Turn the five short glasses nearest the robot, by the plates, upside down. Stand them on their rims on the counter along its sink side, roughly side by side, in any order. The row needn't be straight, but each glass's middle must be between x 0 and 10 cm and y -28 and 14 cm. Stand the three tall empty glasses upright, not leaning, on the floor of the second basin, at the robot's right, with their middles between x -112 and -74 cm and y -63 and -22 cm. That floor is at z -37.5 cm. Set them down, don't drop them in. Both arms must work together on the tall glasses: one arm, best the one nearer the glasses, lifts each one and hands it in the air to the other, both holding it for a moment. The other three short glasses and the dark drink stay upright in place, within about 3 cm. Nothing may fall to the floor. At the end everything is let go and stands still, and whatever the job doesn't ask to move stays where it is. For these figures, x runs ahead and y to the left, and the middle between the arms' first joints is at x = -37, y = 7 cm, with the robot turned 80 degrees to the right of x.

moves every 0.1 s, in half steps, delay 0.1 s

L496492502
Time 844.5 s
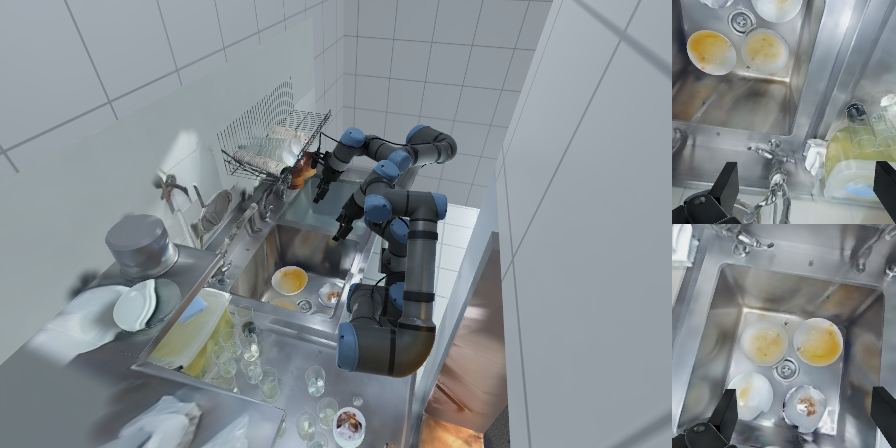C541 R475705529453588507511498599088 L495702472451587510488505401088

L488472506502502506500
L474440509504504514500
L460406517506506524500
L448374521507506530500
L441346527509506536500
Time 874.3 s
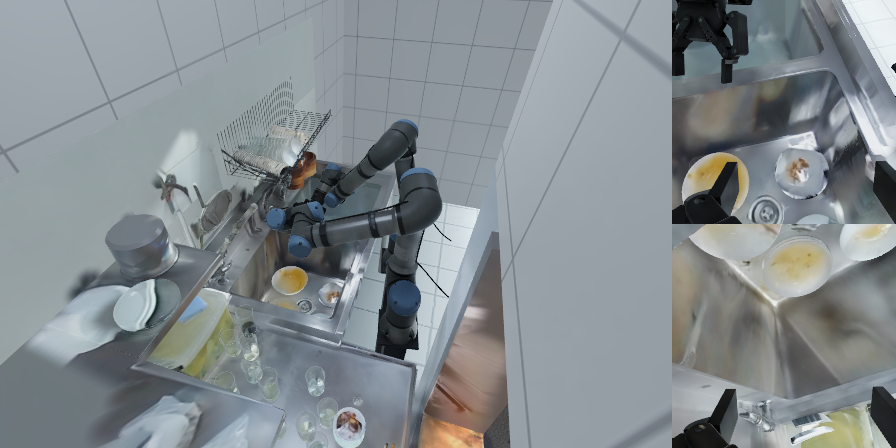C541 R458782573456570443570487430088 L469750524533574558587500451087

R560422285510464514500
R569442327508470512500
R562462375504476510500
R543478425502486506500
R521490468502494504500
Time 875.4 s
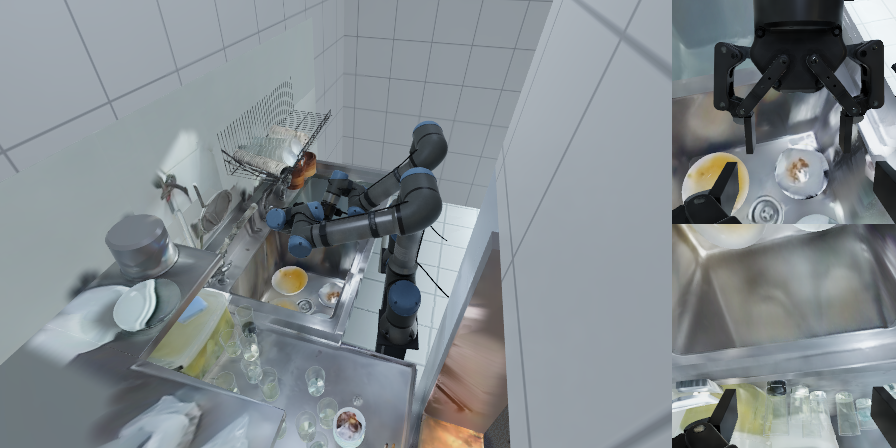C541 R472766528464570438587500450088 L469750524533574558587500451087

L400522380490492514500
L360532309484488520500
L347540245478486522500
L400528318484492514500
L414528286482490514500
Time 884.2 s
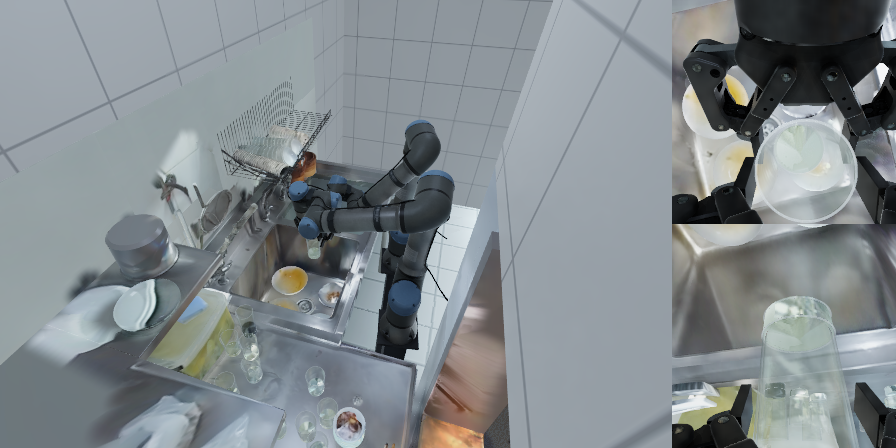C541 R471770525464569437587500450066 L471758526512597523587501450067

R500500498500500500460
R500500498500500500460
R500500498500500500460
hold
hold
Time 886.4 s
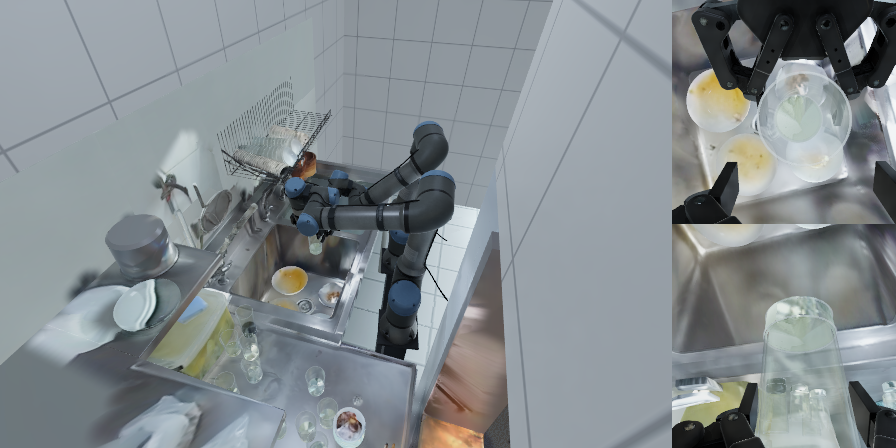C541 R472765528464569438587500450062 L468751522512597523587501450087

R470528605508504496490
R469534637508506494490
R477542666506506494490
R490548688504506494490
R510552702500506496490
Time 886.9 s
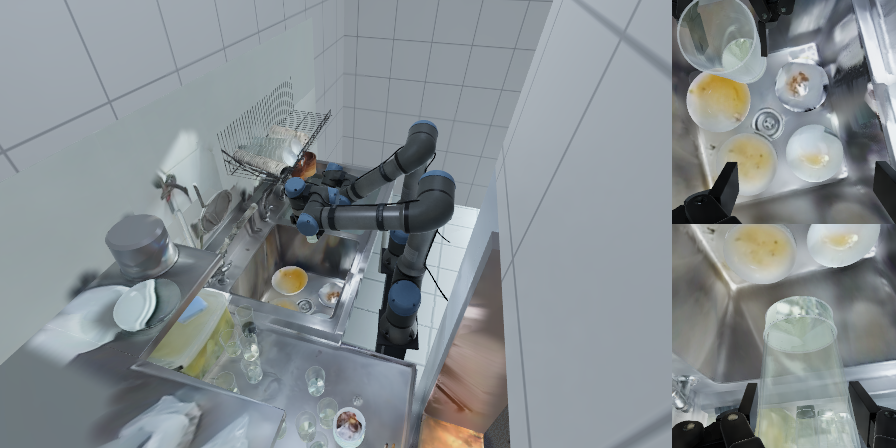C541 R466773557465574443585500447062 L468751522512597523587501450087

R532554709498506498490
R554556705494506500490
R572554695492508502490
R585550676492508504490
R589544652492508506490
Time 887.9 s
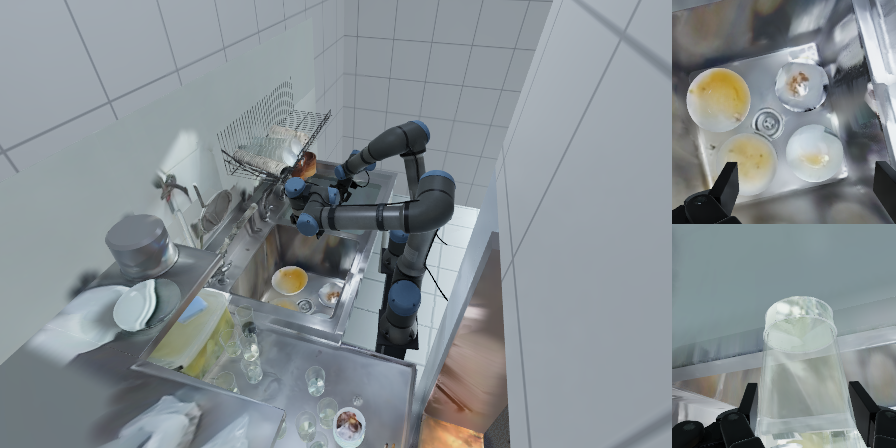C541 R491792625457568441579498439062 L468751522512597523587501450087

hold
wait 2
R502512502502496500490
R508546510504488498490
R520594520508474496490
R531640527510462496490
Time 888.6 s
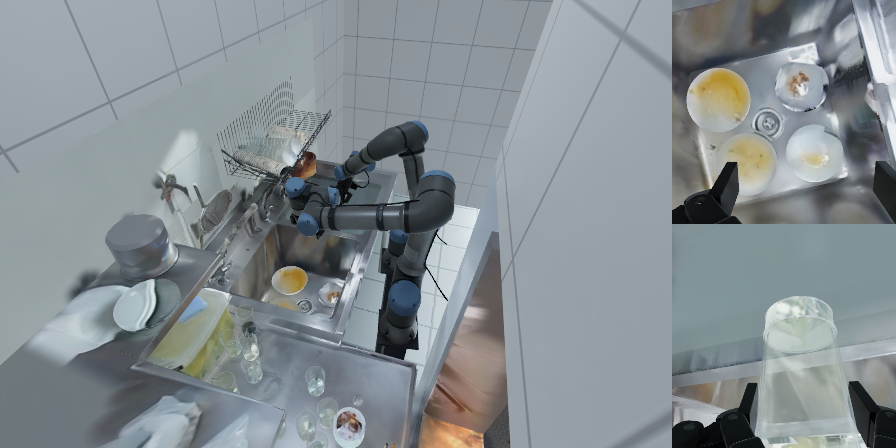C541 R493797627460569440582498443062 L468751522512597523587501450087

R544674525512450496490
R558700521510440496490
R572714515506434496490
R584716506500430496490
R592706496496432498490
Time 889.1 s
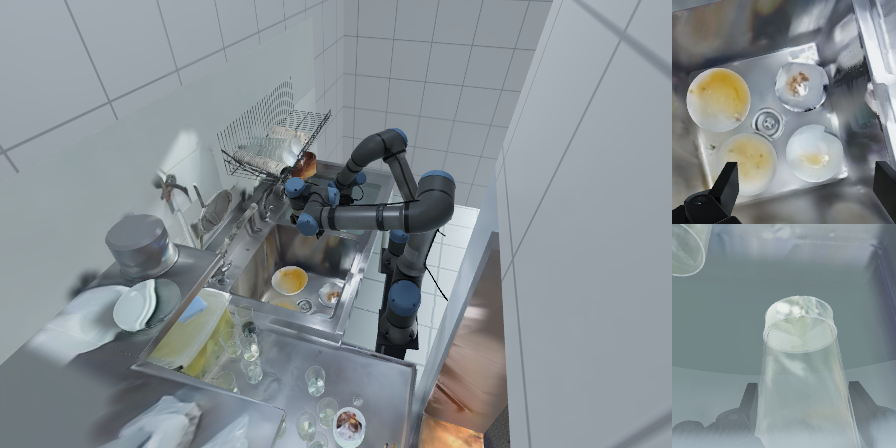C541 R505839632489574434598499483062 L468751522512597523587501450087

R592686490492436500490
R584658486490446502490
R566620485490456502490
R544574489492472502490
R520532494496488500490
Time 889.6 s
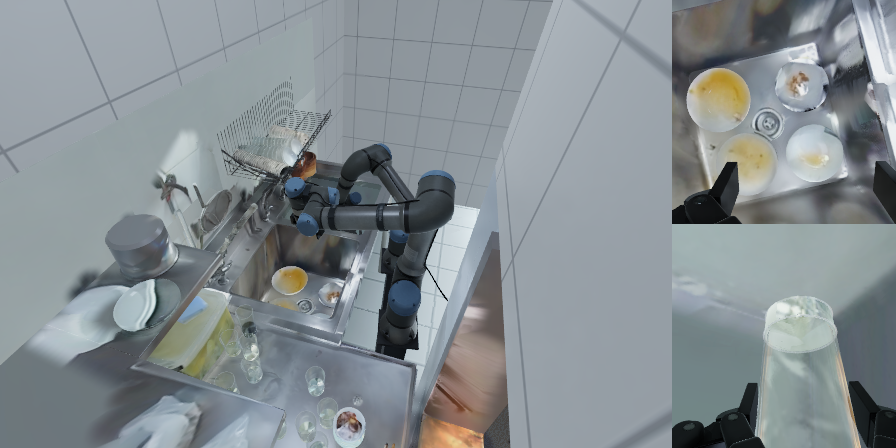C541 R524876630519570431596500527062 L468751522512597523587501450087

R506506498
hold
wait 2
R500508500
R502518500
R500522500
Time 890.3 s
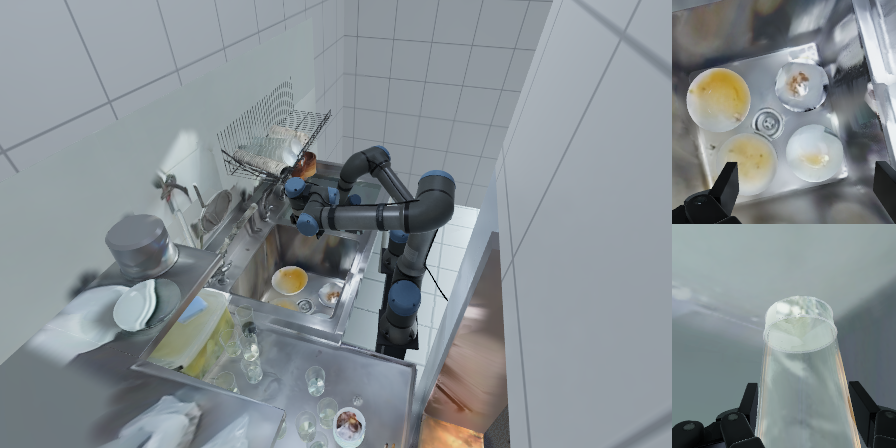C541 R525879630521569431596500529062 L468751522512597523587501450087

R502520500
R500514500
R500512498
R500506500500500500526
R500504500500498500526
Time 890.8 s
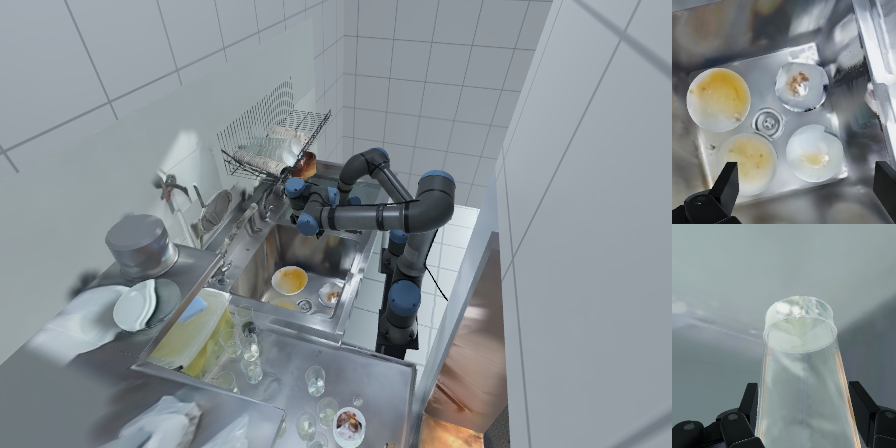C541 R525882630521569431596500529062 L468751522512597523587501450087

R500502500500498500526
R500502498500500500519
R500502498500500500506
hold
R500490502
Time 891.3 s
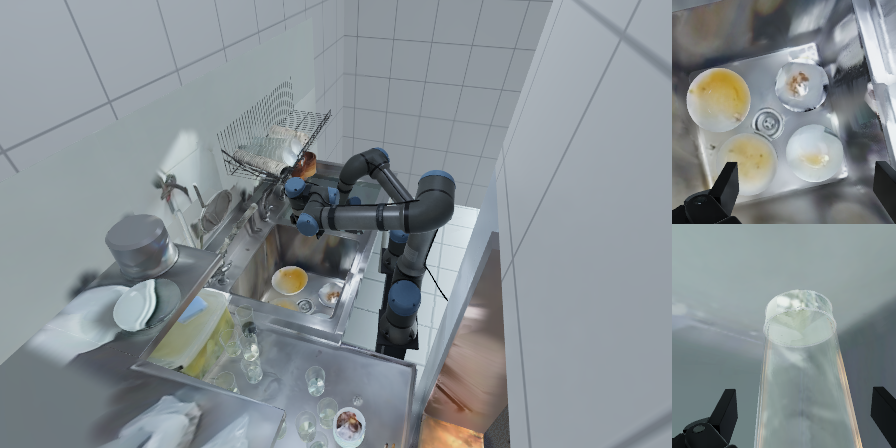C541 R525882630521569431596500530088 L468751522512597523587501450087

R498478504
R496468506
R496466508
R496468508
R498468510
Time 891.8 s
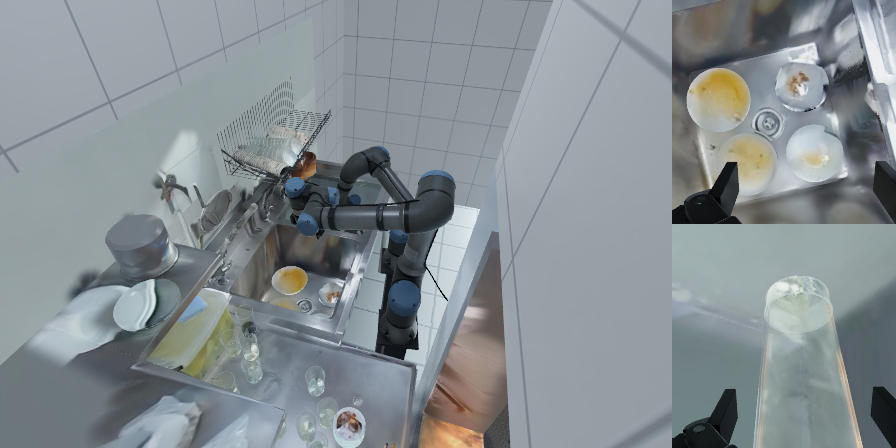C541 R525878631522569431595500530088 L468751522512597523587501450087

R498468510
R498466510
R498478506
R500488504
hold
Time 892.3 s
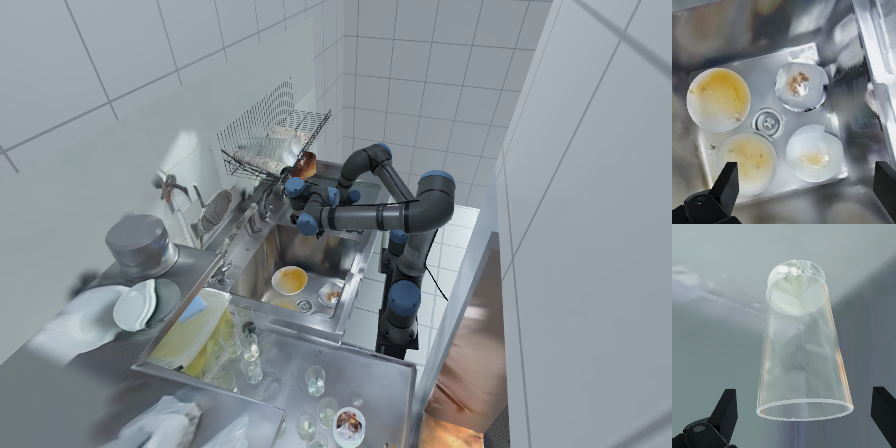C541 R524872632522569431595500530088 L468751522512597523587501450087

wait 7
R496492500500504500500
R488468498504512496500
R478436494508524494500
R470402489512534490500
R466380483512542488500
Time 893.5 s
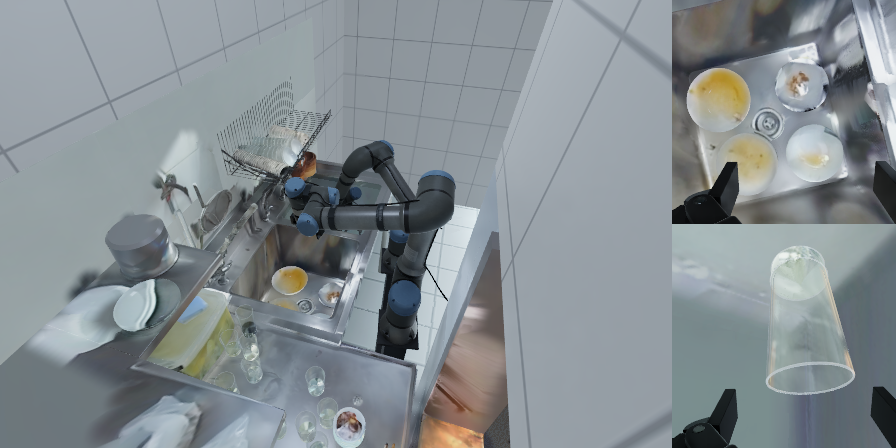C541 R522864632517571432598497521088 L468751522512597523587501450087

R466364477512550486500
R467358469510554486500
R471358461508556488500
R479366458506554488500
R485380456504548490500
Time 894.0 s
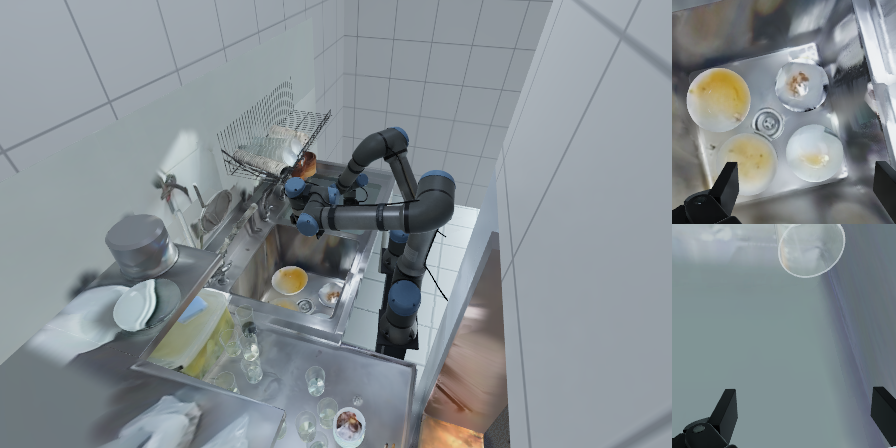C541 R515833625497576435597486480088 L468751522512597523587501450087

R489400460502542492500
R493426466500532494500
R496456478500520496500
R498482490500508498500
R498496498
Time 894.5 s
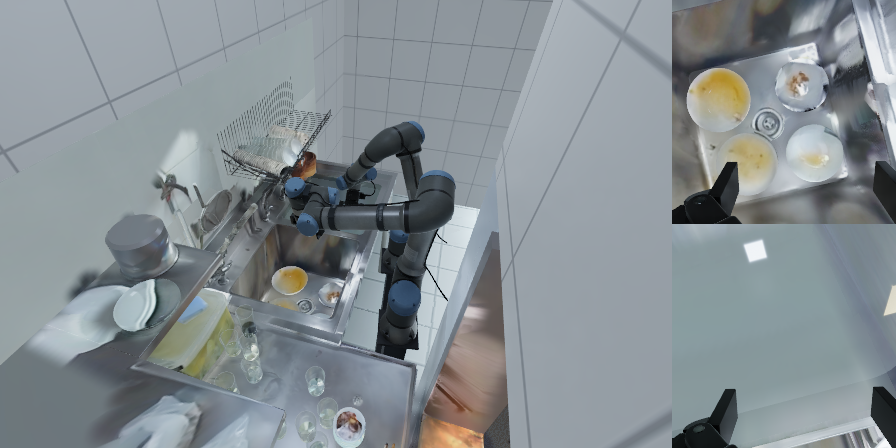C541 R513815617485577438588482455088 L468751522512597523587501450087

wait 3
R492496496
R472488485502502500500
R447476471508502500500
R421464450512502502500
R401452430512502502500
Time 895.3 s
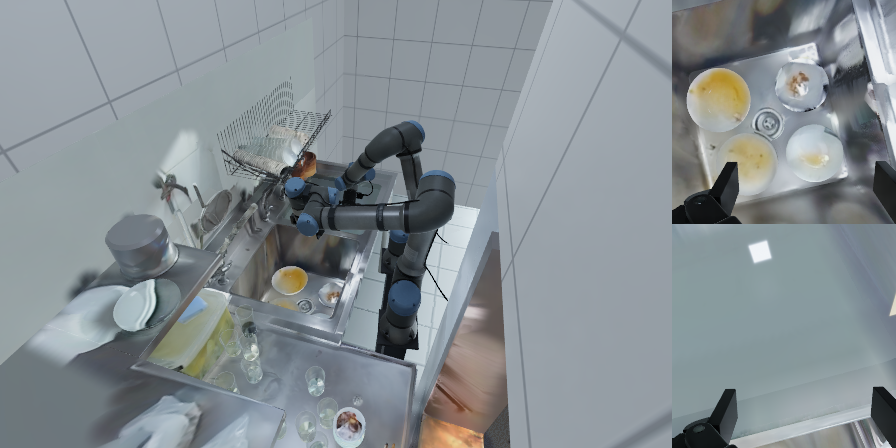C541 R509812615484578440587482454088 L468751522512597523587501450087

R388440408512504504500
R382430386512506506500
R387422364510506512500
R397416346506504514500
R413412332500502516500
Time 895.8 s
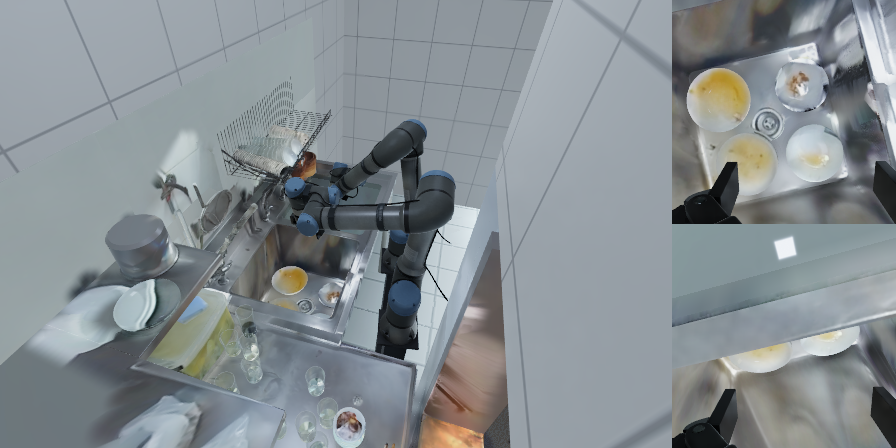C541 R482797589477583449586492449088 L468751522512597523587501450087

R431410323496502516500
R454412321492502516500
R473416327488500514500
R493424342486498512500
R507432360484496510500
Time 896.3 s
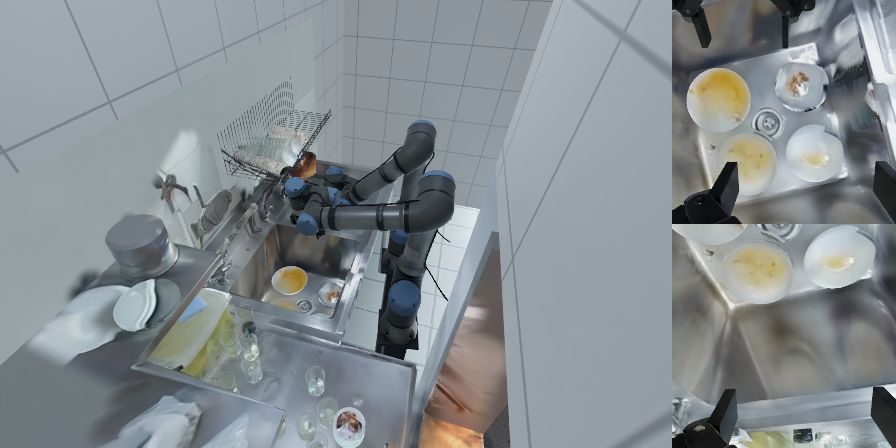C541 R469777550467577445586500448088 L468751522512597523587501450087

R516444384486496508500
R518458414488496506500
R513476448492498504500
R506490478
R502500496
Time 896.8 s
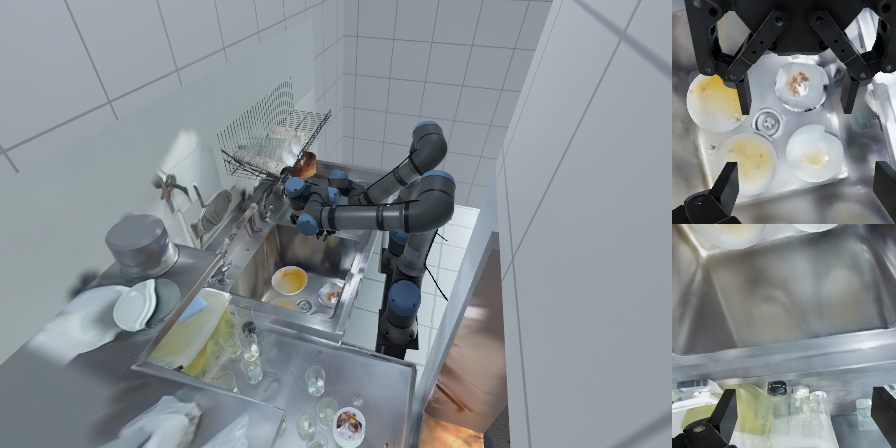C541 R472766529464569437587500450088 L468751522512597523587501450087

R500500500
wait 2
L494502496498498500500
L480506486498488500500
L457510469494476502500
L433516451492462504500
L417522430490452504500
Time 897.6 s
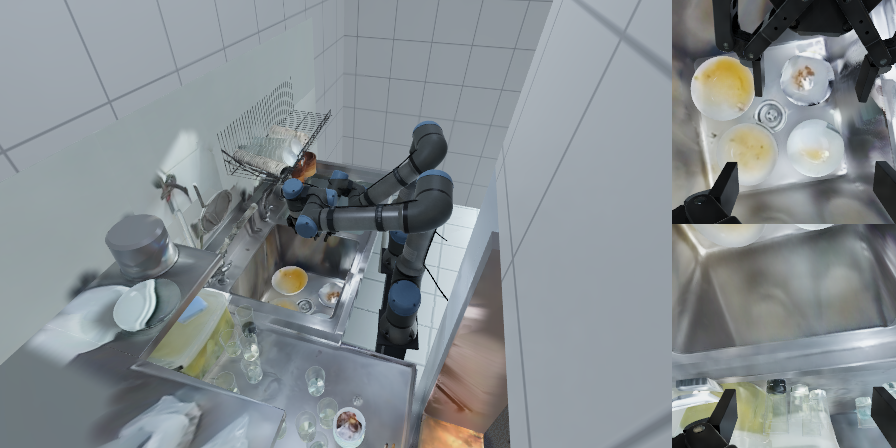C541 R472766528464569437587500450088 L465752519510597522590501456087

L402524412490440506500
L394528394490430506500
L386530376488422508500
L387532358488418510500
L389532342490412512500
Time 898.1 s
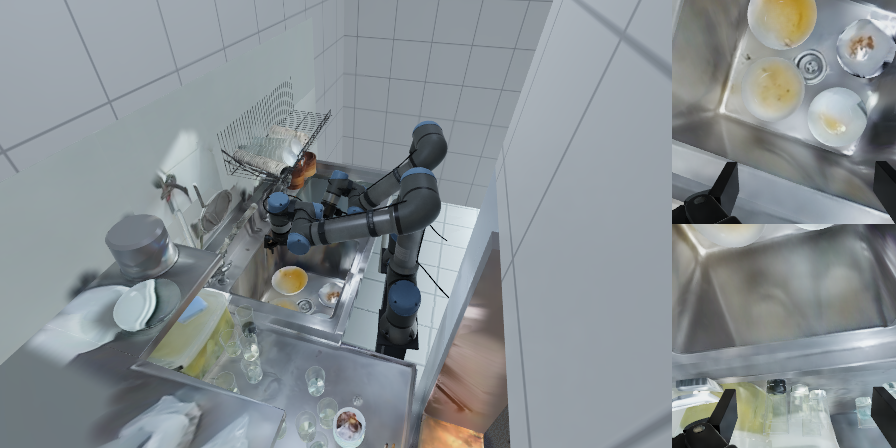C541 R472766528464569437587500450088 L439757495494599514599505510087

L397530330492408514500
L408526320492406514500
L420524314494408514500
L434524311494408516500
L448520313496412518500
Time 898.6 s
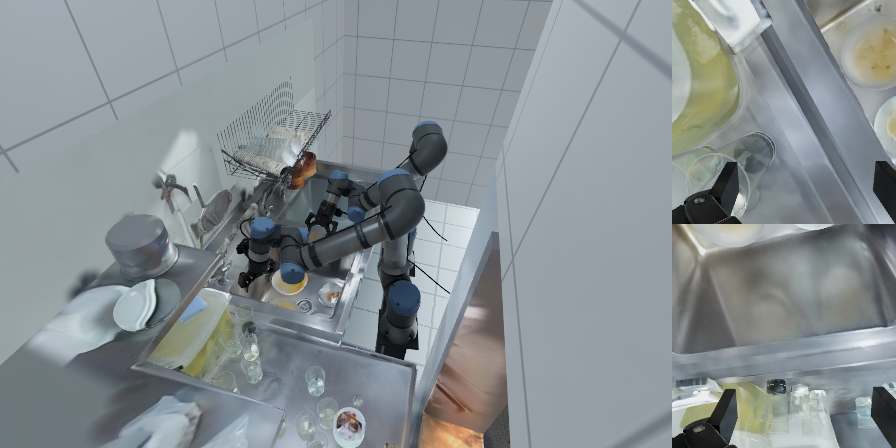C541 R472766528464569437587500450088 L417763455478597497566518573087

L464518321496416518500
L475516333498424518500
L487514350498430518500
L495512368498440516500
L500508392498452514500
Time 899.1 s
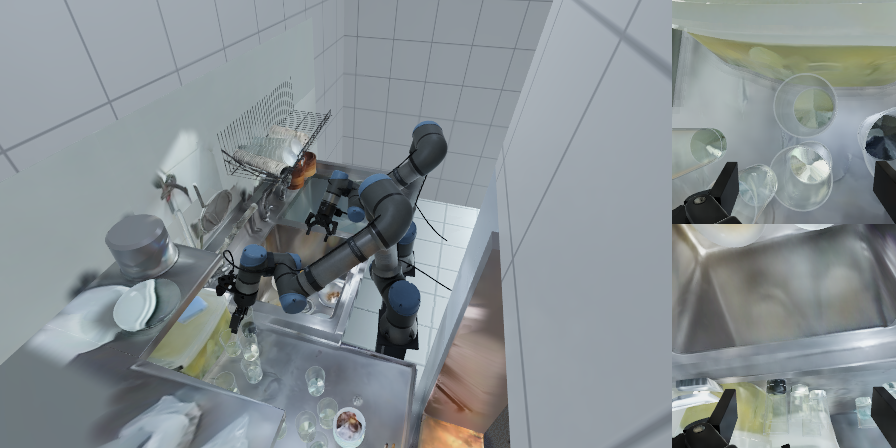C541 R472766528464569437587500450088 L410765416471593478507526596087

L502508420498464510500
L503506452498478506500
L502506480500490502500
L502504496
L502504500
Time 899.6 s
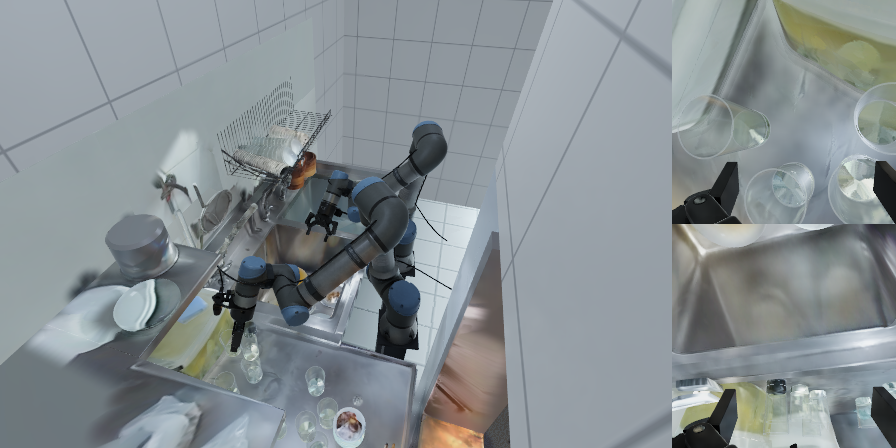C541 R472766528464569437587500450088 L410766403471591470485527595087

hold
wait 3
L498504496500496502500
L494504484500486506500
L491504466498470514500
L489504448498456520500
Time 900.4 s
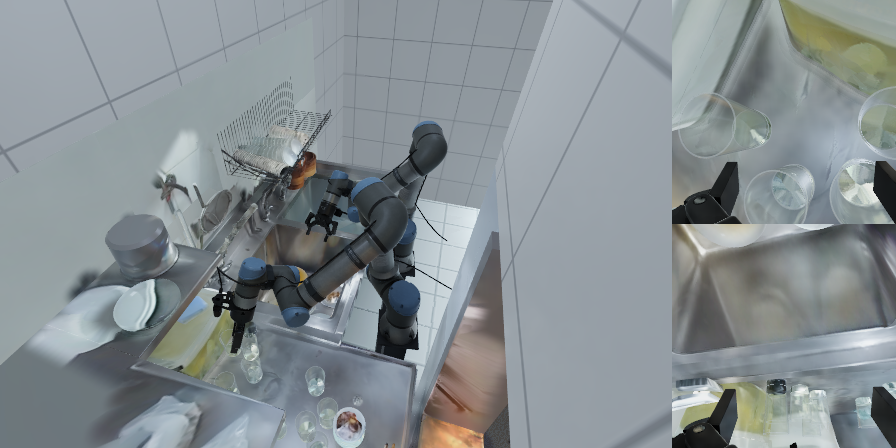C541 R472766528464569437587500450088 L410767401471590469479526594087

L487504436497446528500
L489506430497440532500
L491504428497436536500
L495502430499438538500
L497500436499444538500
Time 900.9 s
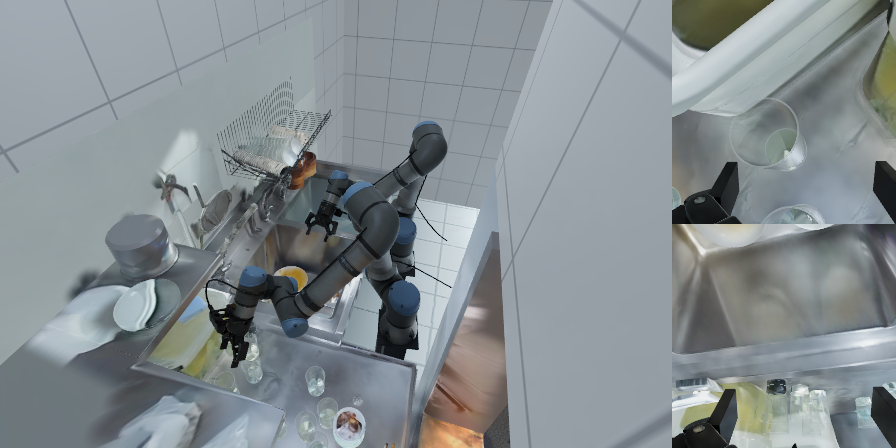C541 R472766528464569437587500450088 L407767386467582453435517574087

L501500444499452534500
L503500458499462526500
L503500472500476516500
L500500488500490508500
L500502496
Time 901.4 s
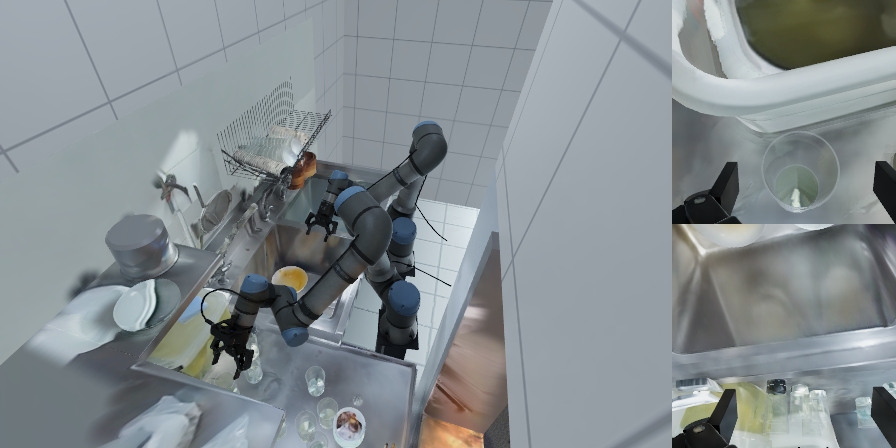C541 R472766528464569437587500450088 L407767376467575442414501550087

hold
hold
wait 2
L498510496
L496520494
L496528492
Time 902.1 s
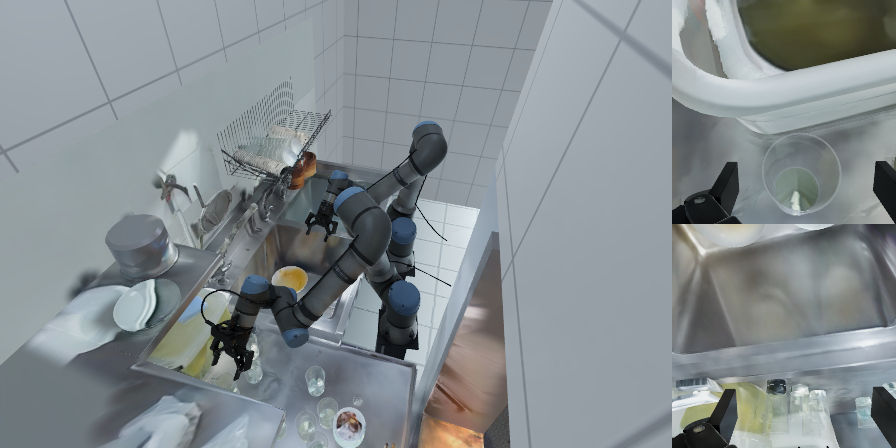C541 R472766528464569437587500450088 L407768375466574442413500550087

L496526492
L498516494
L498516494
L496516494500498500500
L496518494
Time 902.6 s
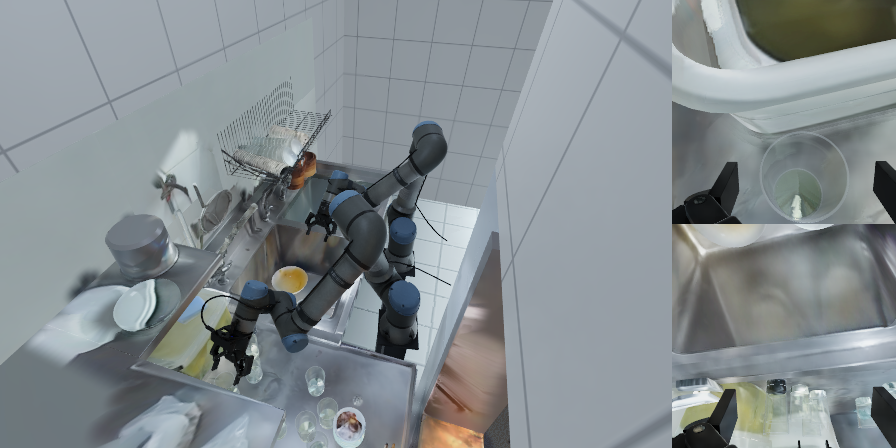C541 R472766528464569437587500450088 L406773374467574442413500550087

L496516494
L496512496
L496514494
L498510496
L498506498500500500460
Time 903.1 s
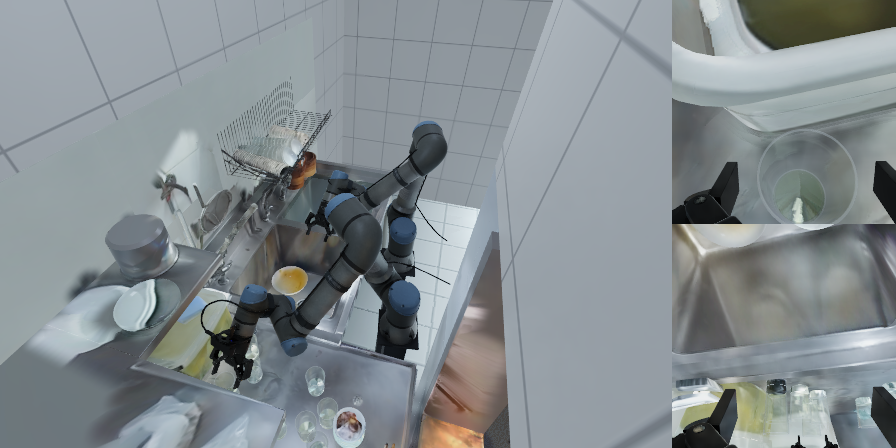C541 R472766528464569437587500450088 L406777373467574442413500549087

L498502500500500500460
L498502500500500500460
L498500500500500500460
L498500500500500500460
L500500500500500500460
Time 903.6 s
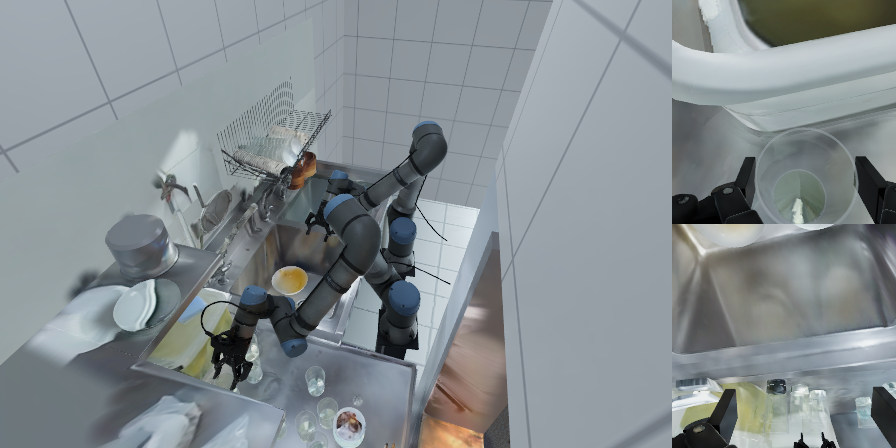C541 R472766528464569437587500450088 L406777373467574442413500549067

L500488502500500500460
L502476506
L502466508
L500462508
L500474504
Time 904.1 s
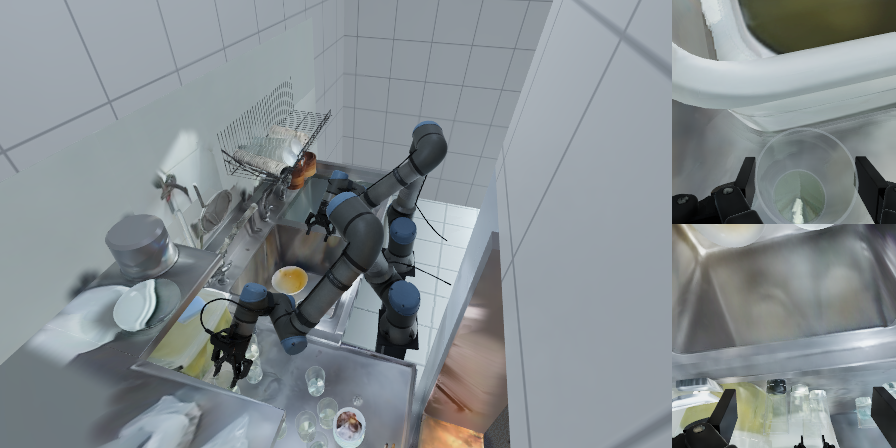C541 R472766528464569437587500450088 L406774373468575442413500549067

L500484502
L500494500
L500494500
L500494500
L500496500
hold
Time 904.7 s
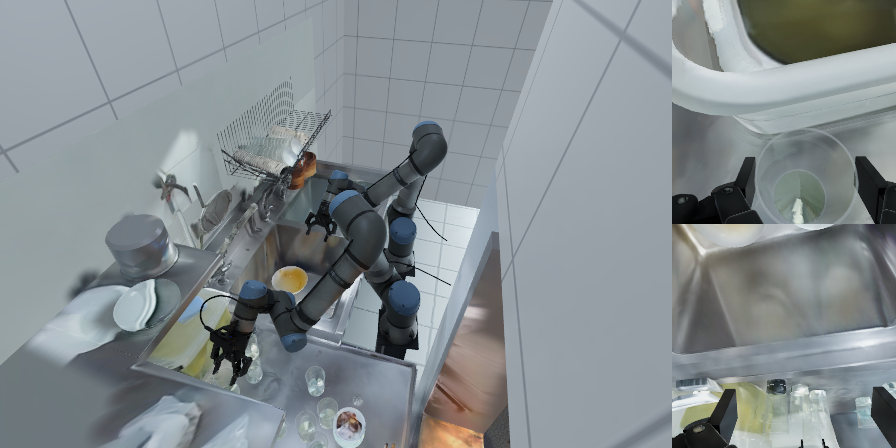C541 R472766528464569437587500450088 L406772374467574442413500549067

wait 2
L500492504500504498490
L500472510498512494490
L504446520496526488490
L507418530494538484490
L513398540494548482490
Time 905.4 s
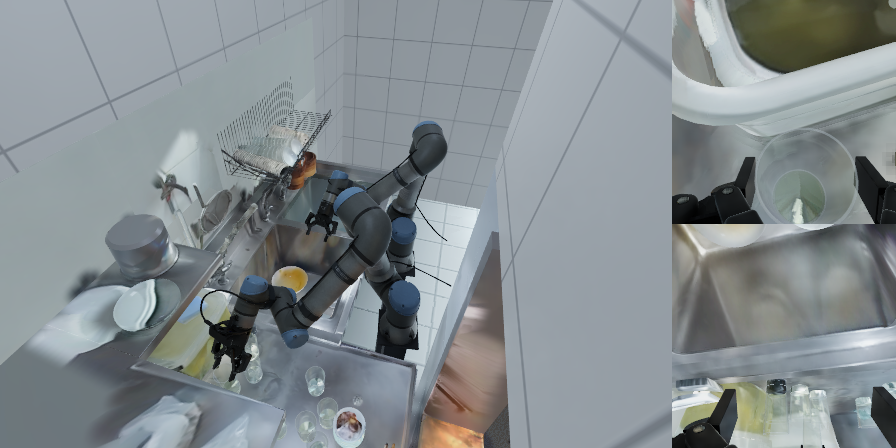C541 R472766528464569437587500450088 L407765376465575444419505558067

L521388548492552480490
L527384555488556480490
L533386559486556482490
L535396557486554484490
L535412553488546486490
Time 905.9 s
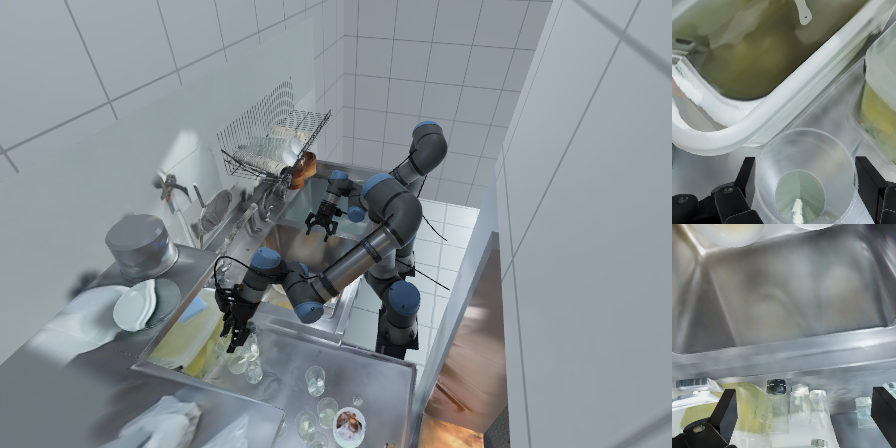C541 R472766528464569437587500450088 L411742387456577454448520583067

L531434543490536490490
L519456526494522494490
L510482510498510498490
hold
hold
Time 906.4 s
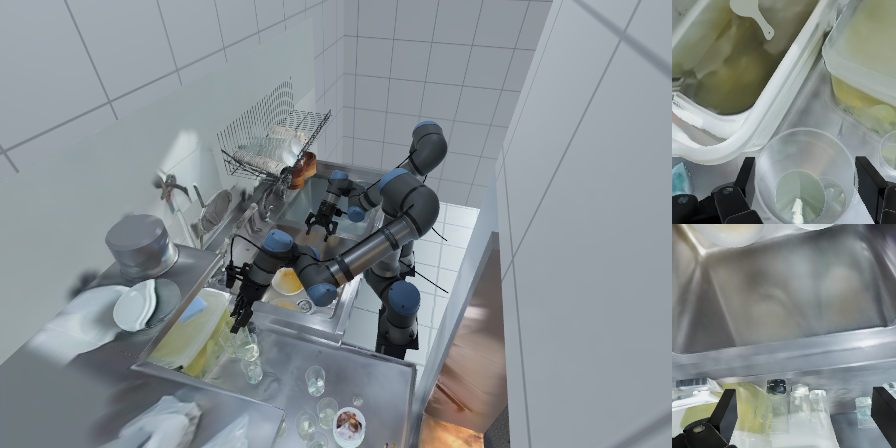C541 R472766528464569437587500450088 L417728396451578461472529592067

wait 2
L500504504500502498490
L498510516500508496490
L493520534502518490490
L491530556502528486490
L490538576502536480490
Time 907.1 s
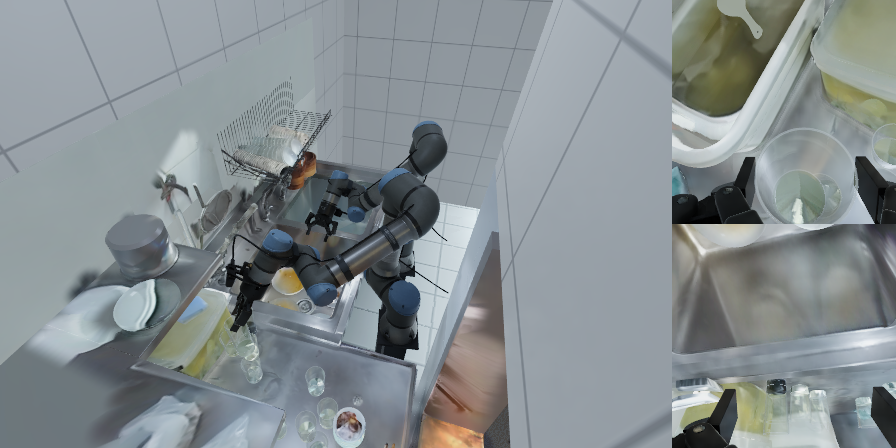C541 R472766528464569437587500450088 L417730399451580465480529594067

L492544592502544478490
L498554608505554474490
L502554622504562476490
L509556634507566474490
L517558644507570474490
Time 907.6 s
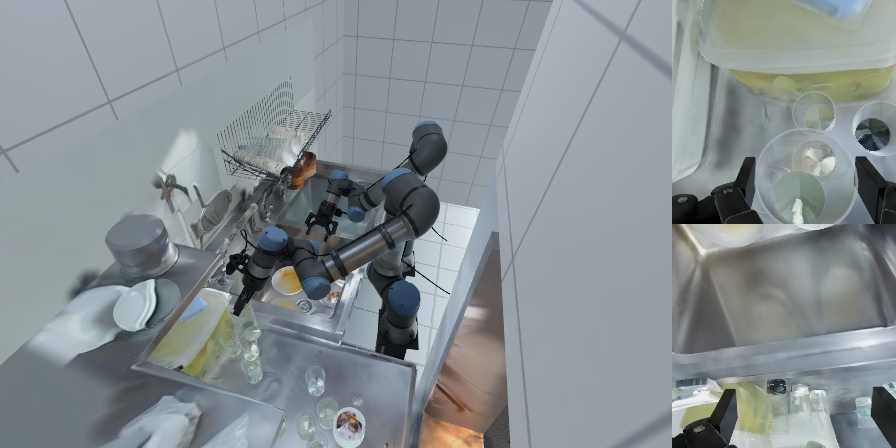C541 R472766528464569437587500450088 L416741422456589486523526594067

L529558653509576474490
L537552659510580478490
L549548661514580480490
L557544661516580482490
L567538657520580482490
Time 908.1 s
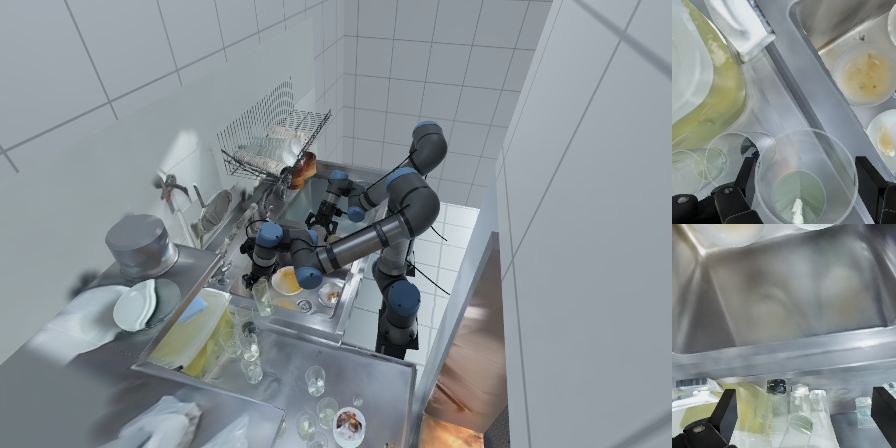C541 R472766528464569437587500450088 L424753458474595515577511563067

L575532654522580484490
L581522648524576488490
L585516640524572492490
L585510632526568495490
L588508620528562495490
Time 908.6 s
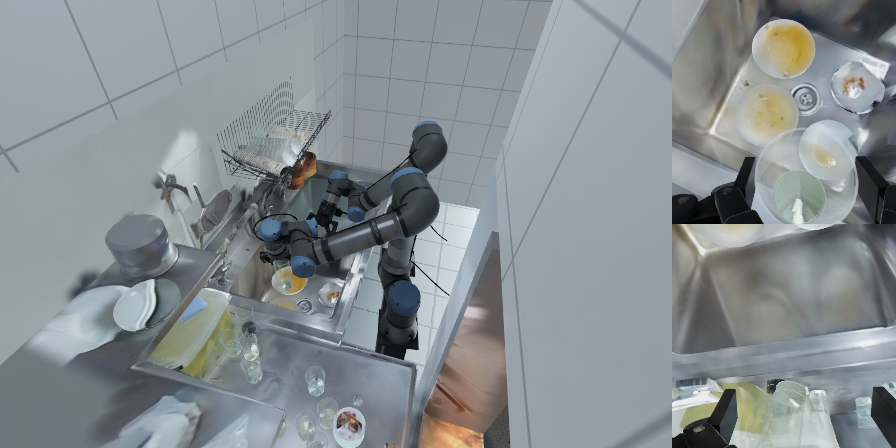C541 R472766528464569437587500450088 L442759492501591541600496508067

L584502610528556495490
L580498598526550497490
L574494585524546496490
L565492571524538498490
L557492559522532498490
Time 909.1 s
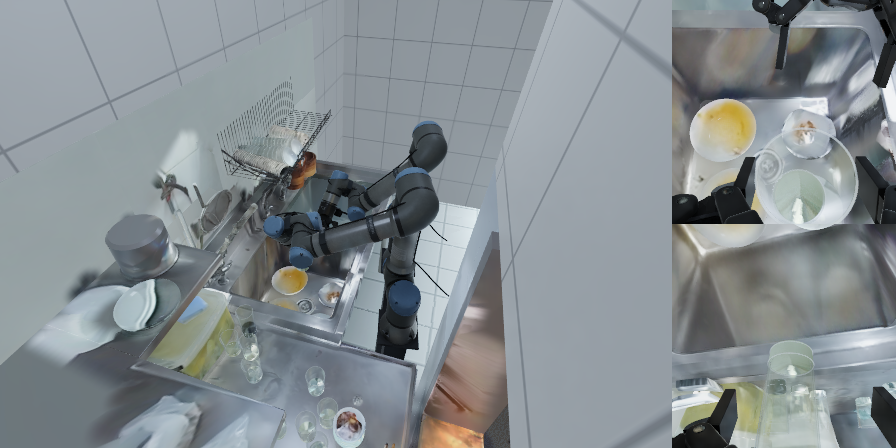C541 R472766528464569437587500450088 L459759513522582553595496468067

L545492549518524498490
L535496535512518498490
L520498520506510498490
L508498508
L502500504
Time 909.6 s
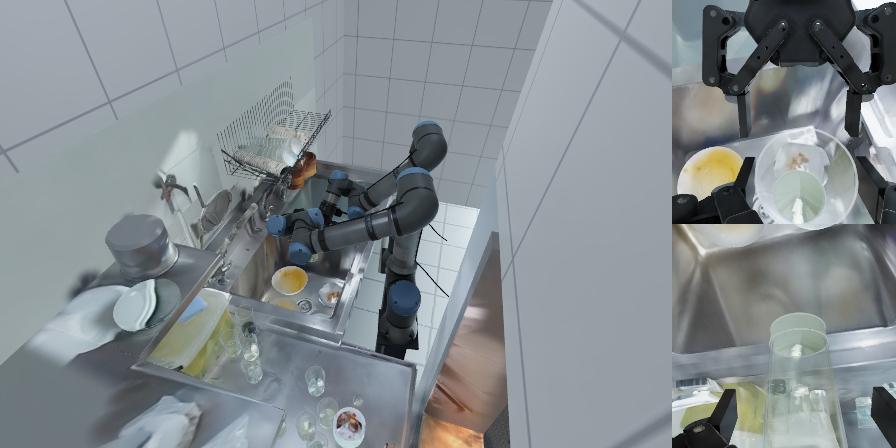C541 R472766528464569437587500450088 L469757523533575558587500451067

hold
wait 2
R498508494 L504498510
R494514486 L510498520
R494512488 L508500518
R494510490 L510500516
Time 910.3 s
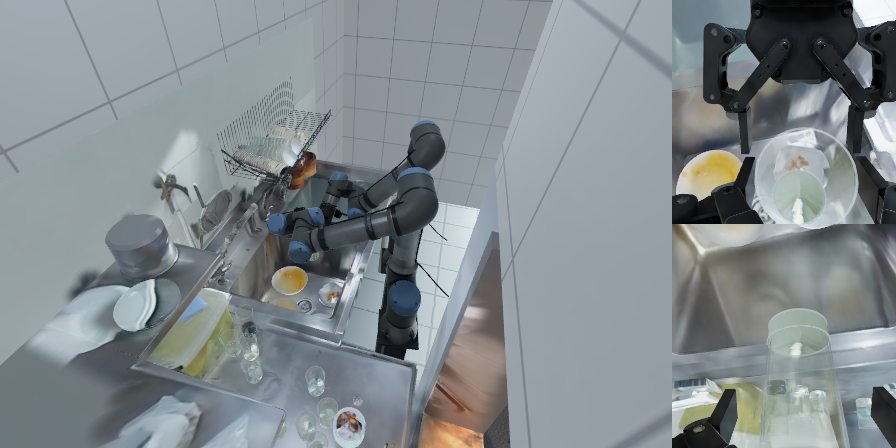C541 R471767527464569437587500451088 L470757525533575558587500450067

R496512490502500498500 L510500514502500502490
R494512488 L512500516
R498508494502500500460 L506500508
R498504498500500500460 L504500502
R500502500500500500460
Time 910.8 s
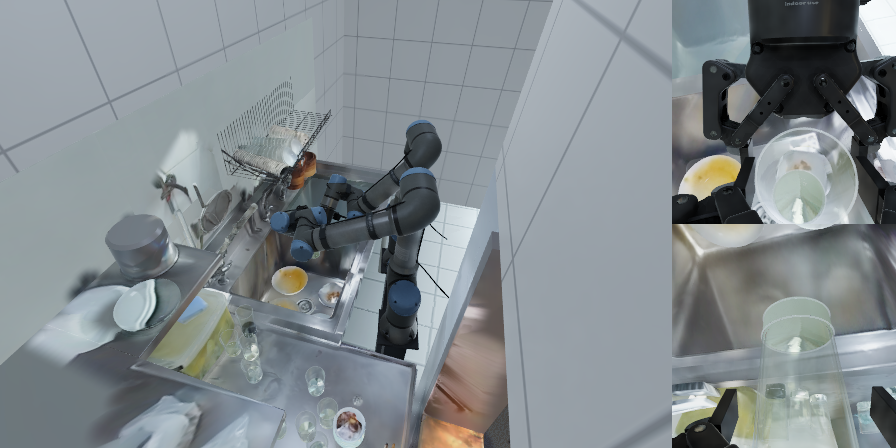C541 R470769525465570438587500451079 L471757528533574558587501450067

R500500500500500500460
R500500500500500500460
R500500500500500500460
R500500500500500500460
hold
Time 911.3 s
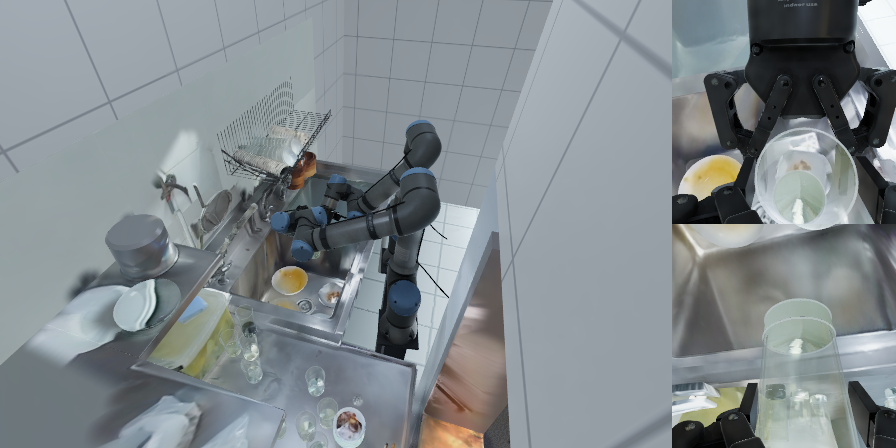C541 R470769525465570438587500451062 L471757528533574558587501450067

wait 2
L500500500500500498521
L500500500500500498521
R502494504 L498490496500500498521
R504488508 L492482488500500500517
R506482512 L490474484
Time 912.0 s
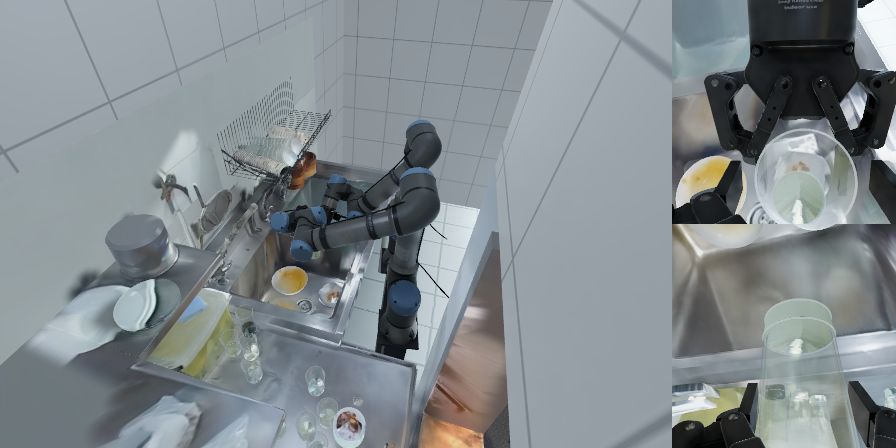C541 R471769525465570438587500451062 L471756528533574558587500450085

R506480512 L490474482
R506480512 L490474484
R506480512 L488474482
R502488508 L492484488
R500494504 L496492494
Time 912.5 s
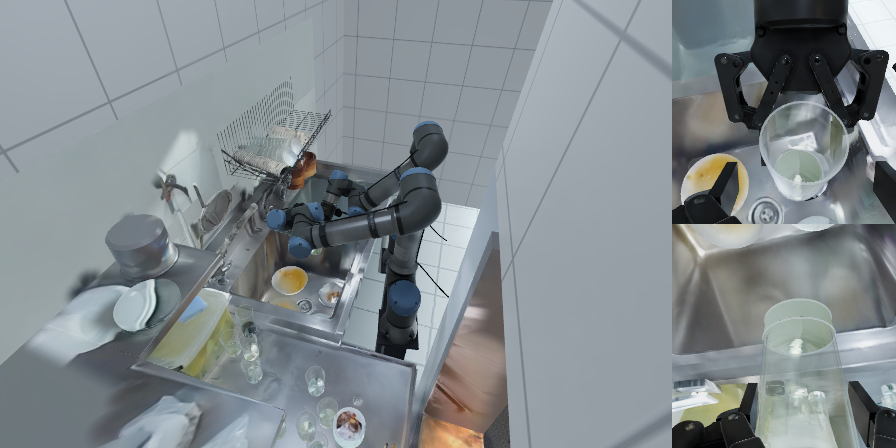C541 R472765528465570438587500451062 L469751524533574559587500450087

hold
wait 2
R496500510
R485506534502504498490
R475516574504506496490
R466526613504508496490
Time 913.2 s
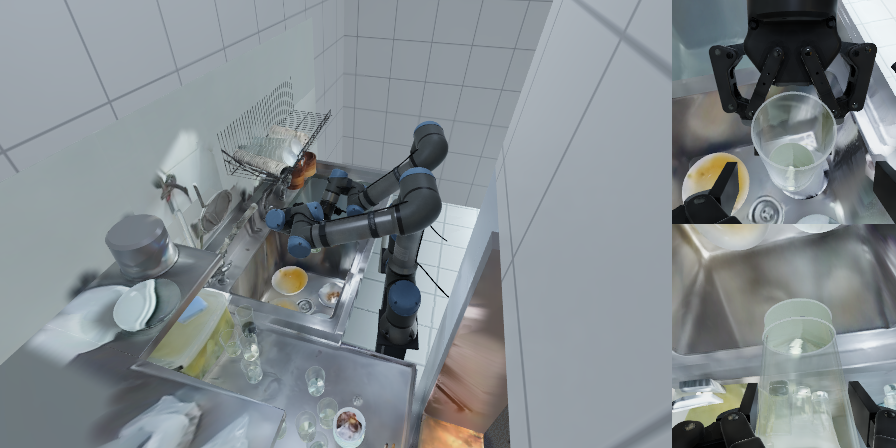C541 R471766532464570439586500450062 L469750524533574558587500450087

R465534651504510496490
R472540679502512494490
R490546704500514494490
R512552720496514496490
R536556725494514500490
